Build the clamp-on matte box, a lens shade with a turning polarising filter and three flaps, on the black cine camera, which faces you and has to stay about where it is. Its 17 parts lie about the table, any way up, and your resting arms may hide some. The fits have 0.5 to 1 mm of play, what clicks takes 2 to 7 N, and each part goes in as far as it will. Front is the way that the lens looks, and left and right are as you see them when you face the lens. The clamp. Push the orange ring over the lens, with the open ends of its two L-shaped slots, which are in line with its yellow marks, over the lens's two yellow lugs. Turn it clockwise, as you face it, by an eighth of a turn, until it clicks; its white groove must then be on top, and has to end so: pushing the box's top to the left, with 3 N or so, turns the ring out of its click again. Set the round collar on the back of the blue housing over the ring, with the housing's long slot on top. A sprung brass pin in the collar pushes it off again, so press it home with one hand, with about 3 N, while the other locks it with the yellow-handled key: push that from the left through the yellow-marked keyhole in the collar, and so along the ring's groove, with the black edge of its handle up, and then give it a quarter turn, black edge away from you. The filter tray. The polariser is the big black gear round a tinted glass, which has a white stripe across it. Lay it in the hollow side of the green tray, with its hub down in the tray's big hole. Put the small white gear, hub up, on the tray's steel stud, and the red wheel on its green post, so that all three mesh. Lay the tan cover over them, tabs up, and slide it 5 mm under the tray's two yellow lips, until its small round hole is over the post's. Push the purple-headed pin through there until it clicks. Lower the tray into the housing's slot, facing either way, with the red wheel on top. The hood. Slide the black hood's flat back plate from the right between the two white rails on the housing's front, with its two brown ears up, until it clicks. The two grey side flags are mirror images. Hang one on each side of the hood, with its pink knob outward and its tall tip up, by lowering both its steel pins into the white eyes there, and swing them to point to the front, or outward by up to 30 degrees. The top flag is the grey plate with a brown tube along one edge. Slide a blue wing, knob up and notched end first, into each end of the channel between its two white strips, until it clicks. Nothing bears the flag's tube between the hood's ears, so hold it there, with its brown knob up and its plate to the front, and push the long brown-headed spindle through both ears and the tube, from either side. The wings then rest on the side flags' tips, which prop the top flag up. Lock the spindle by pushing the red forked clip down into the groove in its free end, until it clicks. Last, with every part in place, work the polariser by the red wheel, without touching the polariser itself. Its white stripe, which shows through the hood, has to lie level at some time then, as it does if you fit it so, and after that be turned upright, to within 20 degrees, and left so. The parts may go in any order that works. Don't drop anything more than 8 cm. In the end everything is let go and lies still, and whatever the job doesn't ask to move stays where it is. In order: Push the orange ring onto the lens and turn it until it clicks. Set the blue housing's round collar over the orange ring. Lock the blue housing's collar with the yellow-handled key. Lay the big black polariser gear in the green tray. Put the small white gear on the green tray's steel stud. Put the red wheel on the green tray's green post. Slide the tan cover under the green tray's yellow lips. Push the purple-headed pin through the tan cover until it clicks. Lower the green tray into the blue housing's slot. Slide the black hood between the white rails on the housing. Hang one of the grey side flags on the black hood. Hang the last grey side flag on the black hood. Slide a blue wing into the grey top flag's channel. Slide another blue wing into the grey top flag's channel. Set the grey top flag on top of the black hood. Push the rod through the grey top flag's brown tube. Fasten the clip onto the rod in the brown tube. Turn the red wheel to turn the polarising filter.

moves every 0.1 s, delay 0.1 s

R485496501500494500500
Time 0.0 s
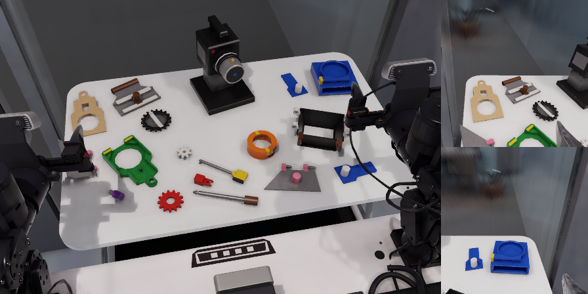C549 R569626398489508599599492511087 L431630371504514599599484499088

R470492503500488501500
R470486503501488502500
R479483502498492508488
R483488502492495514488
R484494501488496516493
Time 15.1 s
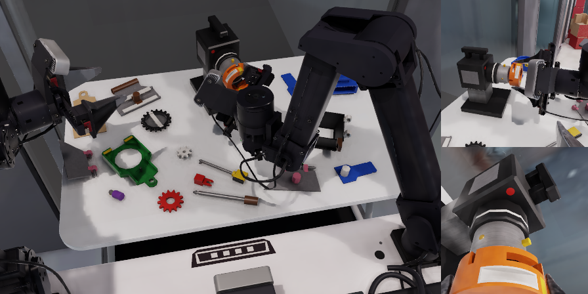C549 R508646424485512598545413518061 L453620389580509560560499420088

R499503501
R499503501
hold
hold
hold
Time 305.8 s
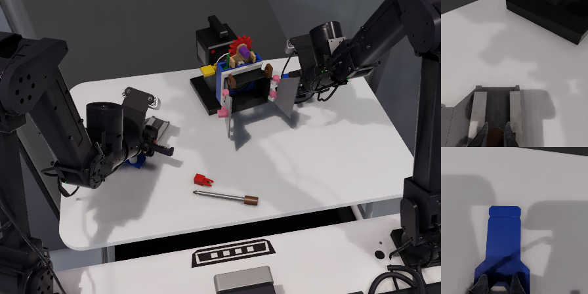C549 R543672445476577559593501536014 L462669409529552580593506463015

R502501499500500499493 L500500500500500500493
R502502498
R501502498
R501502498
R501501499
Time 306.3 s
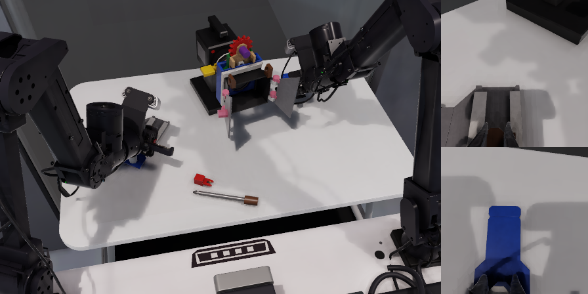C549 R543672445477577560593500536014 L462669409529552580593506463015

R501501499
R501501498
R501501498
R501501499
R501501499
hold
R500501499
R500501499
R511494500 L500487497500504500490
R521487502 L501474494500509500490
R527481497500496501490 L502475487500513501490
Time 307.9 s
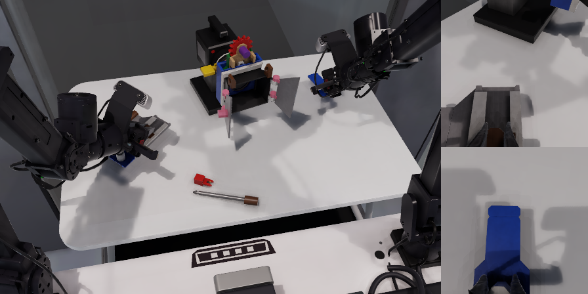C549 R560664435472580554589500546014 L463659399548553570581504441015

R504487471503482502490 L511497474499517500490
R501489469504483502490 L513498475500517500490
R500491467504483502490 L515499475500517500490
R496491468504483502490 L517498476500517500490
R492492468503482502490 L518498477500517500490
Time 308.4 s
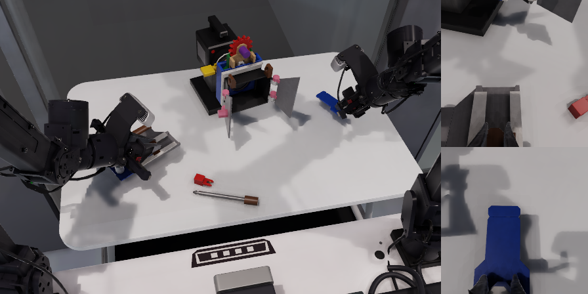C549 R563662418460580545575500566014 L468658388564553556564503424015

R490493467503482503490 L519498476499517500490
R486493467503483503490 L520498477499517500490
R481493469503483503490 L521497479500517499490
R479492470503484503490 L522497480500517499490
R476493471503484503490 L523497482500517499490
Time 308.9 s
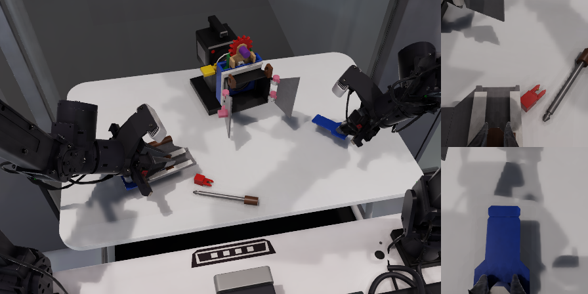C549 R559660400449579534557501583014 L476657378575554538544502410015

R473493472503484503490 L524497483499517499490
R472493473503484504490 L524498483499517499490
R471493475502484504490 L526498486499517499490
R469494476502484504490 L527498489499517499490
R468494477502485504490 L526497490499516499490
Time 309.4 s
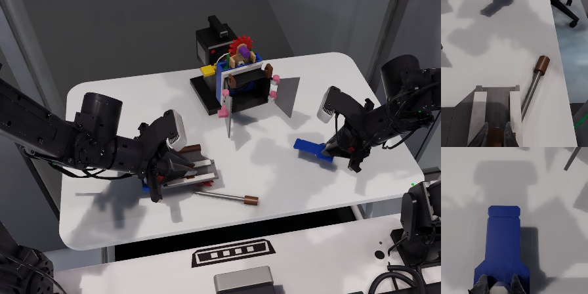C549 R548660385442579520534500594014 L487657373582554518521501402015

R468493479502486503490 L525498493499516498490
R470494483501488503490 L523498495499515498490
R475495487501491503490 L519498496499513498490
R479495491501493503490 L516497495499511499490
R484494497502495503490 L511498495498508499490
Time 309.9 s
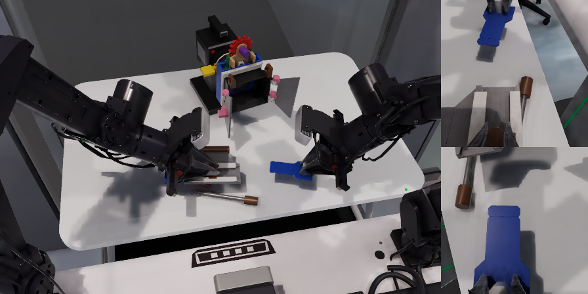C549 R537659374439579507512501599014 L497656372584554501501500400015

R485494499502496503490 L506498495498505498490
R486494500502496503490 L502498496499503498490
R486494500502497504490 L502497496499502498490
R487493501502497504490 L502497496
R487493501502497504490 L502497496
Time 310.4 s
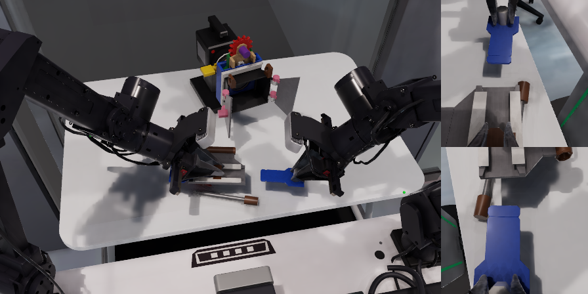C549 R532659370438579503505501600014 L499656372584554497497500400015

R488494501501497503490 L501498497
R487493502502498503490 L501499498
R489493502502498504490
R491493504502499504490
R492493505502500504490
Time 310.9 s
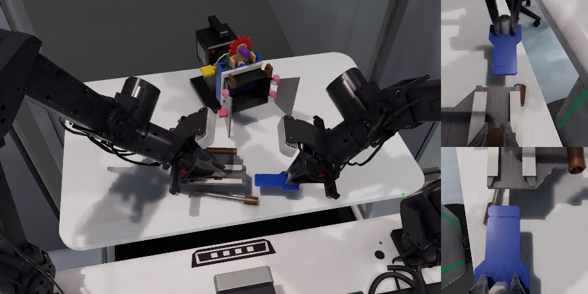C549 R530659369439579500501501600014 L499656371585553496496499400015

R493494505502500504490
R494494505502500504490
R494494504501500504490
R495495502500500503490
R496496502
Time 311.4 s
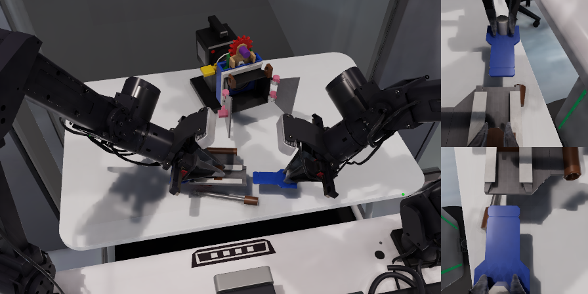C549 R529658369437578501501500600014 L499656371585553496496499400015

R497498501
hold
hold
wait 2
R497500501500499499490
R495500501499499498490
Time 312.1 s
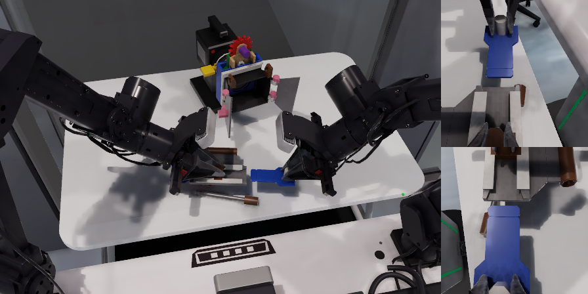C549 R528658370436577501501500600014 L499656371585553496496499400015

R494500501
R496501501
R497501502
R498501503
R499502503
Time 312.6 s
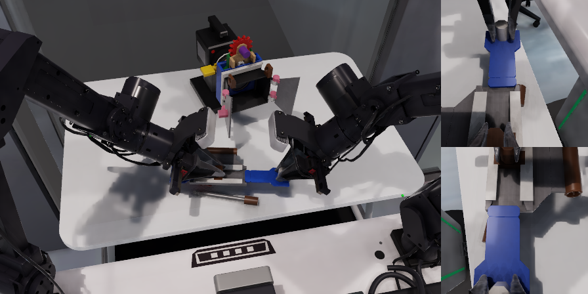C549 R525657369437577499500502600014 L499656371585553496496499400015

R499503502
R499503502
R499503502
R499503501
R499502501
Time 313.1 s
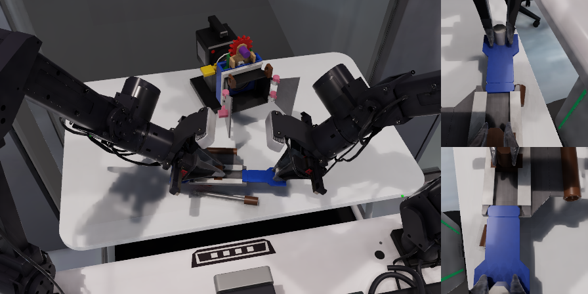C549 R524658370437577499500501600014 L499656371585553496496499400015

R498501501
R497501501
R496500501
R496499501
R495499501
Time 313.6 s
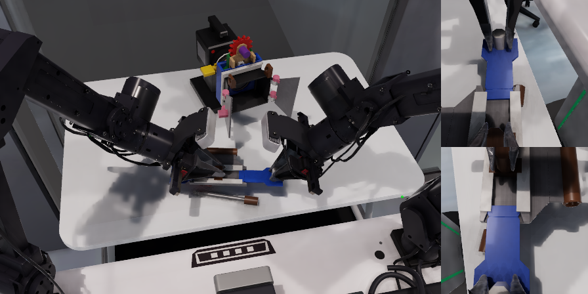C549 R522658370437578499500501600014 L499656371585552496496498400015

R494500501
R495500501
R498500501
hold
hold
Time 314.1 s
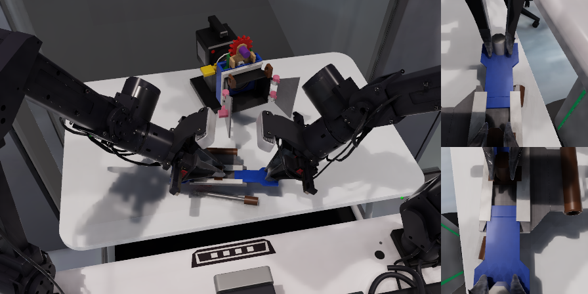C549 R521658370437578499500501600014 L499656371585552495496498400015

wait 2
R497500502501500500508
R495500502
R494500502
R494500501500500501500
R494500501
R494500501
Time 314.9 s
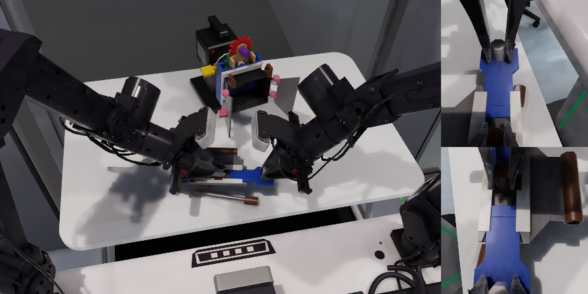C549 R518658370437578499500501600015 L499656371585552496496499400015

R494500501
R494500502500499502500
R493499501500498503500 L501498499
R492498501501497504500 L502497498
R492496501501497504500 L502497498
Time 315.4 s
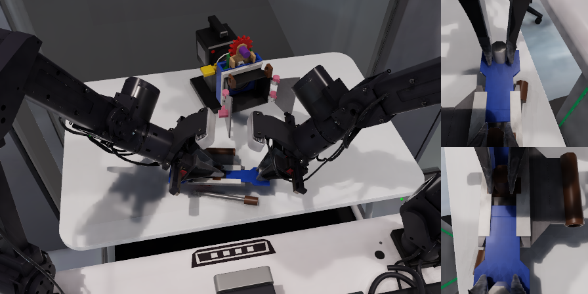C549 R517659371437578499500501600015 L499657372584554497497499400015

R491496500501498504500 L503496498
R493497500 L502498498
R493497500 L501498498
R494497500 L501498499
R496497501 L501498499
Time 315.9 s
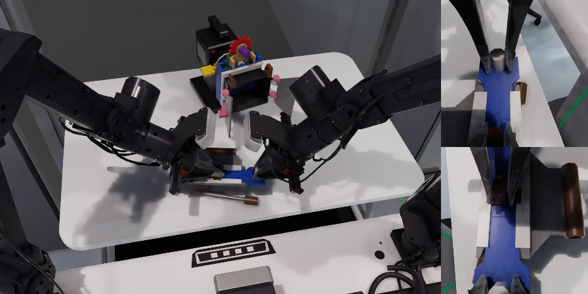C549 R515659371436576499499501600015 L499656371584554496497499400015

R496497501 L501498499
R496497501 L501498499
R496497501 L501498499
R496497501 L501498499
R496497501 L501498499
R497497500 L501498499
R499496499500500499500 L502498499
R502496498500502497500 L502498499
R502497498500502498514 L502498499
R501499499500501499510
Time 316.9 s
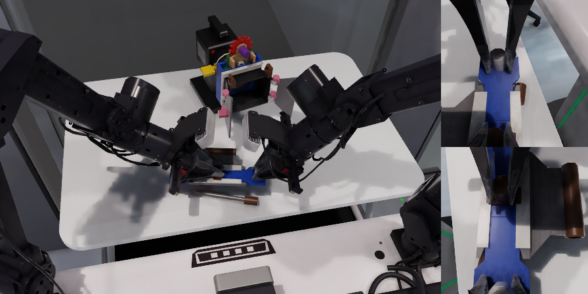C549 R515658371437577499499501600017 L499656371585552495496498400015

R503501501 L498503502
R506504500499502497500 L495505503500498504490
R506505500499502497500 L495505503500498504490
R506505500499502497500 L496505503500498503490
R514502499499502497505 L497505503500498503490
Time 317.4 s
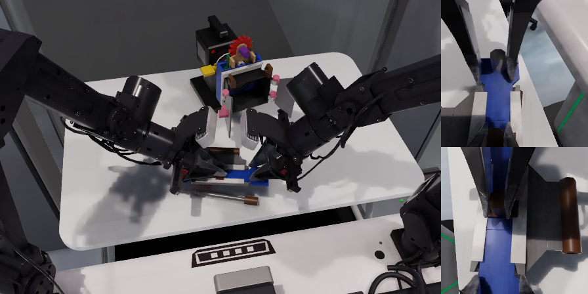C549 R514657371436576499499500600025 L500655371586551494494499400015

R522499497499501498505 L498503502
R524501490499504498500 L488493497
R521504481499508497500 L477483492
R516505484499508497500 L479483491
R505510491499508497500 L483480488
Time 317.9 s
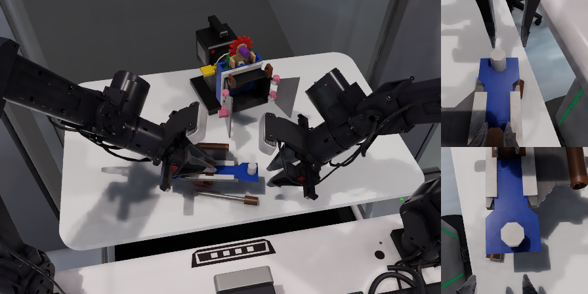C549 R522657367437578504506499600029 L494651371584554498497500400015

R495514494499507498500 L484473487
R490515496500507499500 L482466489
R492509500500506500500 L488476492
R495507502501505500500 L494475492496499498490
R495507502501504500500 L497468494494496498490
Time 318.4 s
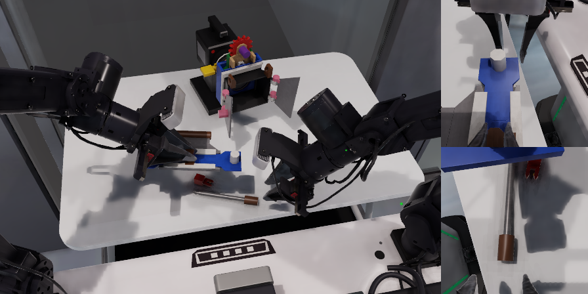C549 R520662364440579508514500599029 L487640367584554497497500400015

R495508502500504499500 L497459497493494497490
R496505503500504499500 L498471497493495498490
R499503502 L505475501492494498490
R500501502 L512472507491493498490
L515466513492491498490
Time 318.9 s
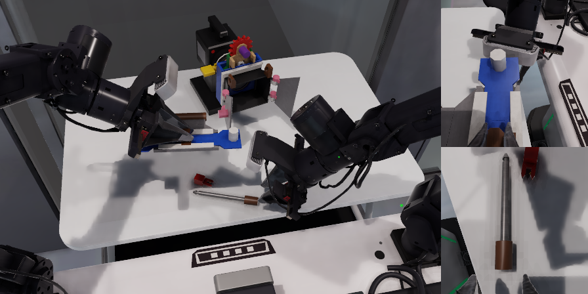C549 R518664364441580511519500598029 L487625368586552501505492400015

L510478509494493499490
L515488514494493499490
L522491521493492499490
L528488528493491499490
L520491521495493499490
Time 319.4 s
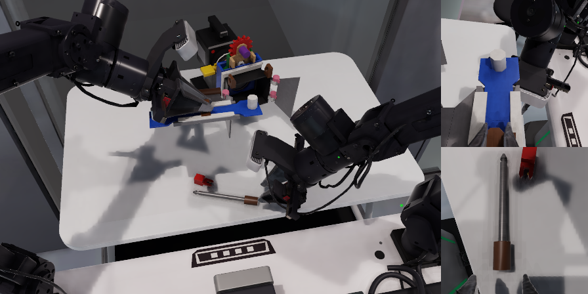C549 R518664364441580511519500598029 L495616375586550505516482403015

L520496521495492499490
L524499525494491499490
L529498530494491498490
L521497523496493498490
L520499522497493498490
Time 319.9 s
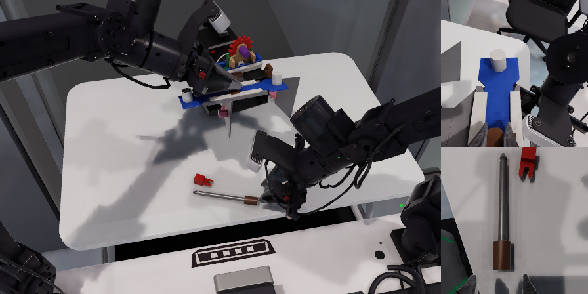C549 R518664364441580512519500598029 L506615385586550510527473407015

L522501523497493499490
L522501523497494499490
L518500520498495499490
L513499516499496498490
L511501513500497499490
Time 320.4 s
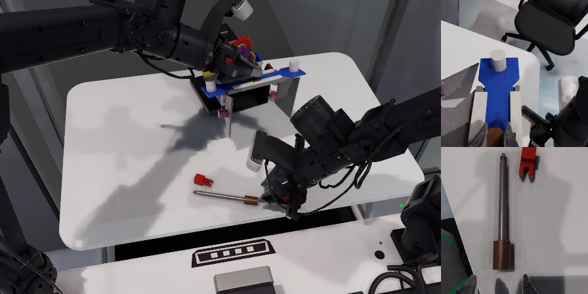C549 R518664364441580512519500598029 L515617394586550514533467412015

L509502511
L508502510
L507501509
L507500508
L507500508
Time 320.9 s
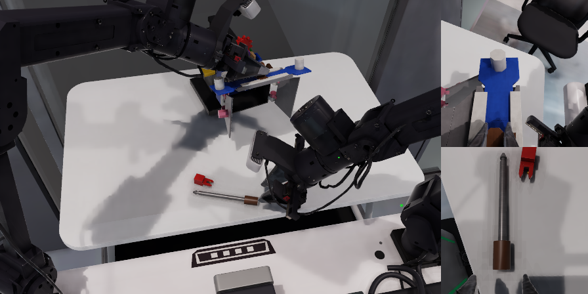C549 R518664364441580512519500598029 L518619398585550515535466412015

L506501508
L505500507
L504498505
L503497504
L502497503
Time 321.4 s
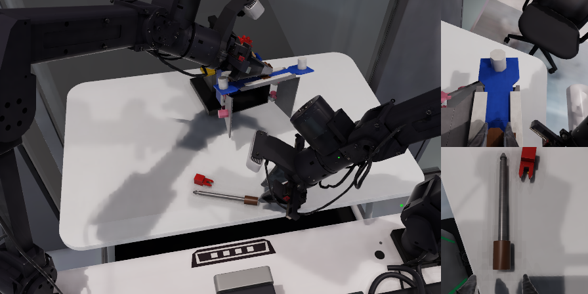C549 R518664364441580512519500598029 L519620399585550515535466412015

L502498503
L502498503
L502498502
L501498501
hold
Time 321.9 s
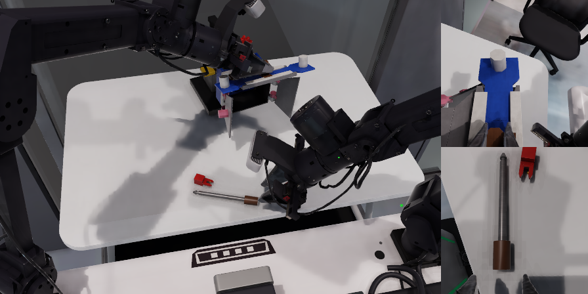C549 R518664364441580512519500598029 L520620400585550516535467412015

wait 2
R495507500
R492513501
R490513501
R492507502
R493505502
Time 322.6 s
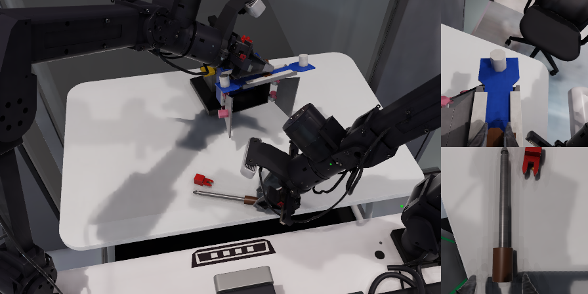C549 R516669364442581511519500598029 L520619400585549516535467412015

R494505502
R494506502
R494505502
R495502502
R495501502
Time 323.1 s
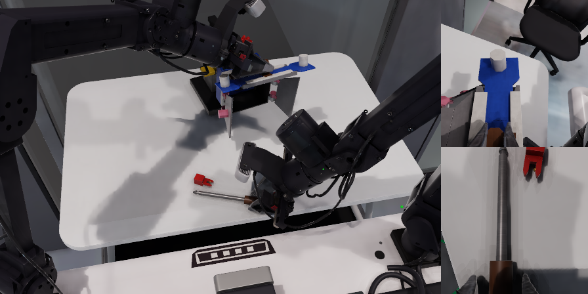C549 R514672365442581511519500598029 L520619400585549516535467412015

R495503502
R496503501
R497501501501500501478
R499500500500500500478
R500500499500500500488
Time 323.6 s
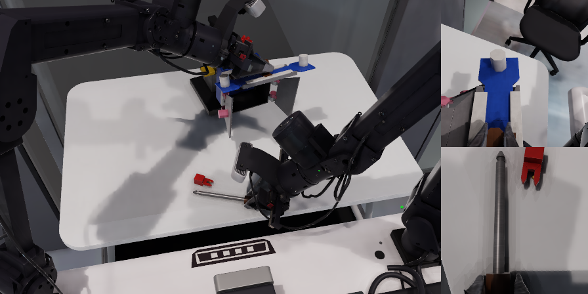C549 R512673365441580512519499598017 L520619400585549516535467412015

R501501499500500500492
R501501499500500500492
R501500499500500500492
hold
hold
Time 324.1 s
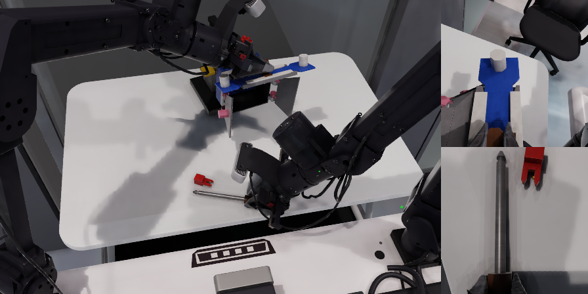C549 R512673365441580512519499598016 L520619400585549516535467412015

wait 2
R508488504 L500504502
R515476508 L500507505
R512480507 L500507505500499500490
R515483507 L499505503
R521481511500497500490 L499503501
R524476514501496500490 L499506500
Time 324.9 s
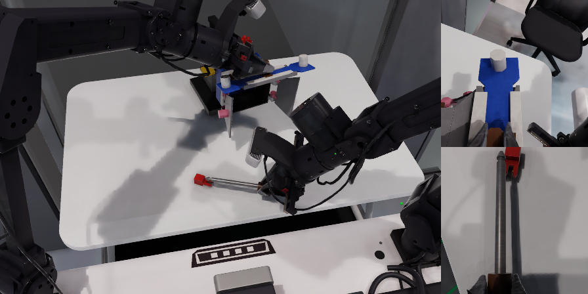C549 R519665369441580513521500598016 L520621401586549517536468412015

R515484507500495500490 L499505500
R517488506501492501490 L499505500
R523486511502490502490 L498506500
R527482515504488502490 L498506500
R515487507503489502490 L499505500
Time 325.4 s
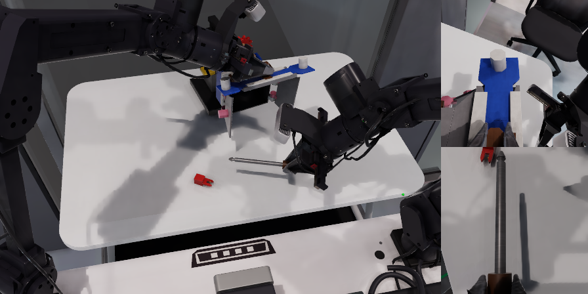C549 R531658376441580511516498599016 L520622401586549517536468412015

R516490507503489502490 L499505501
R523489512503489503490 L498506500
R529487515504488503490 L498506500
R516490507502489503490 L498505500
R516491507502489503490 L499504500
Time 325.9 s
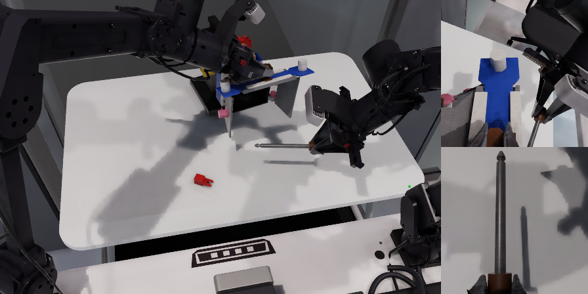C549 R543653383439579507503494600015 L520623401586549517536468412015

R523490512503489503490 L499505500
R529489515504488503490 L499505500
R516491507503490504490 L499505500
R515491509503490504490 L498505500
R520489515503490504490 L498505500
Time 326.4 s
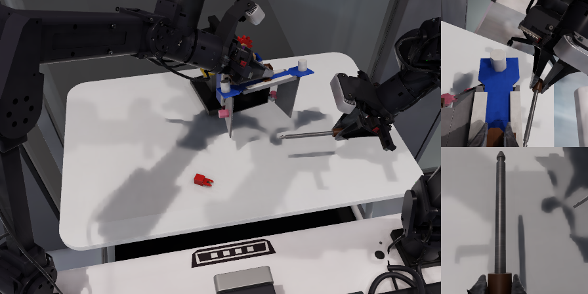C549 R554650389438579501490490599015 L520624401586549517536468412015

R526489519503489504490 L499505500
R515492509502492504490 L499504500
R513491511502492503490 L499503500
R517488519502491503490
R522488525503490503490
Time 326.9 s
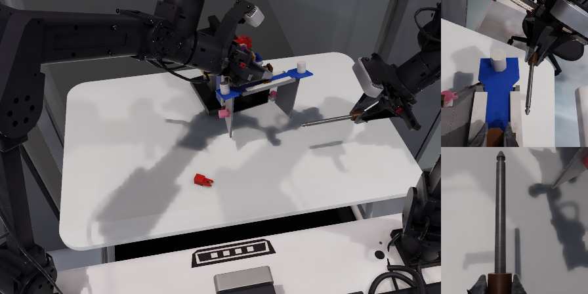C549 R564647398436577497478486596015 L520625401585549517536468412015

R513492513501493503490
R505491515501492503490
R502488524501491502490
R502487532502490502490
R492488529501493503490
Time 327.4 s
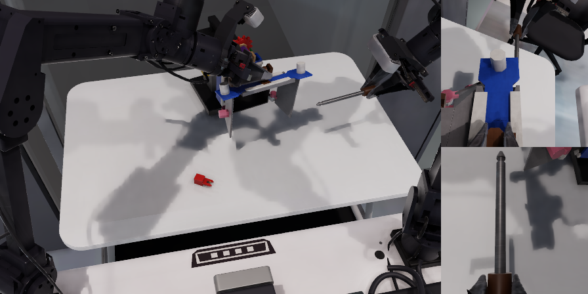C549 R570643412436576492465480592015 L520625402585549517536467413015

R483489526499496503490
R477488527499497503490
R484491517498500503490
R481492512498501503490
R478491512498502502490
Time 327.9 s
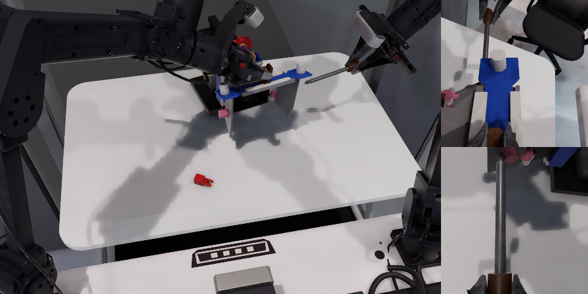C549 R564640424436576489459478588015 L520625402585549517536467413015

R475490513499501503490
R480492512499501503490
R486494509498502503490
R487494503498502503490
R487494499499501503490
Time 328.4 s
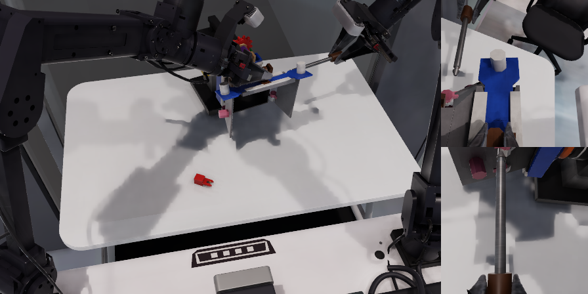C549 R556638429437576488459479589015 L520625401585549517536467413015

R488494499
R488493499
R489493499500501503490
R489493499500501503490
R489493498500501503490
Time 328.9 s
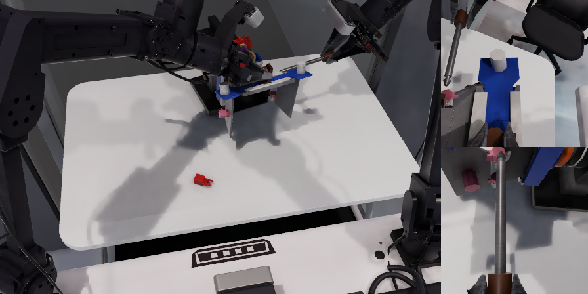C549 R552638429437576488459480589015 L520625401585549517536467413015

R492493499500501503490
R495494499500501503490
R496494499
R497494499
R497493500
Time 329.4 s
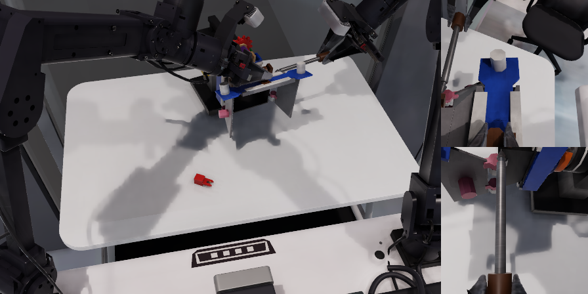C549 R550638429437576488459480589015 L520625401585549517536467413015

R497494499
R498495499
R499497499
hold
hold
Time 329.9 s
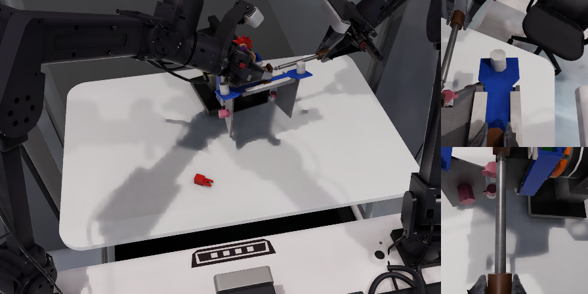C549 R549636429435575489460479589015 L520625401585549517536467413015

hold
R499499500
R498498499499501501490
R497499499
R496500498499500500490
R496501498
R496501498499499499490
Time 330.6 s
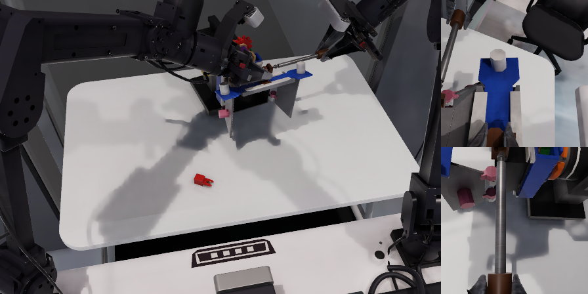C549 R549636429434574488461479590015 L520625401585549517536467413015

R496501498
R496502498
R496502498499500499490
R496501500
R496501500
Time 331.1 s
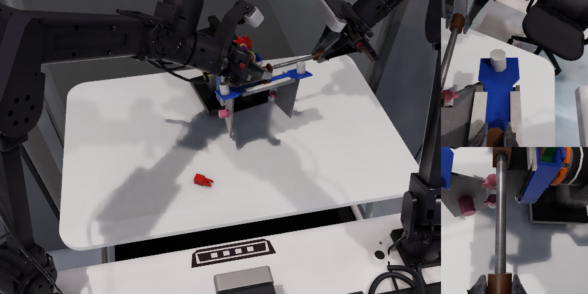C549 R547636427434574487461481590015 L520625401585549517536467413015

R496500500499500499490
R496500499
R496499498
R496500498
R496500498
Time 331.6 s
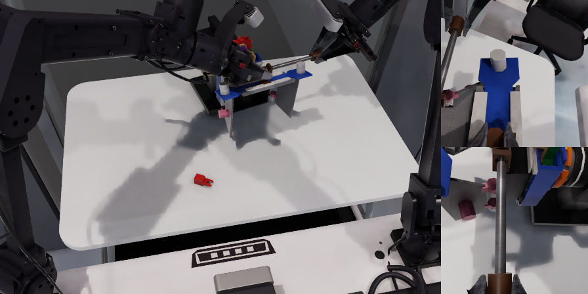C549 R546636427435575486461483590015 L520625401585549517536467413015

R495500499
R495501499499499500490
R495501499
R494501499
R493500499
